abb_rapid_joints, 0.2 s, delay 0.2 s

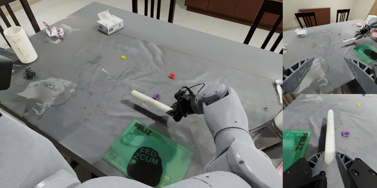R joints 144 58 -160 -50 22 1 62, 504 -103 52, 6 66 -75, 100 -8 1, 26. L joints -1 54 5 -128 -62 23 -44, 254 398 311, 75 -31 -59, -40 -92 -2, 83. Camera 26 -221 714, 58 31 -76, 48 -88 0
T_ROB_R: MoveAbsJ [144.1,57.6,-159.5,-50.2,22.4,1.4,62.4], vmax, fine, tool0;
T_ROB_R: g_MoveTo 25.9;
T_ROB_L: MoveAbsJ [-0.7,54.1,4.7,-127.9,-62.0,23.4,-44.2], vmax, fine, tool0;
T_ROB_L: g_MoveTo 82.6;

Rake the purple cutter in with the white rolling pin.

T_ROB_R: MoveAbsJ [141.1,63.4,-157.4,-47.2,16.1,-3.2,65.0], vmax, fine, tool0;
T_ROB_R: g_MoveTo 0.0;
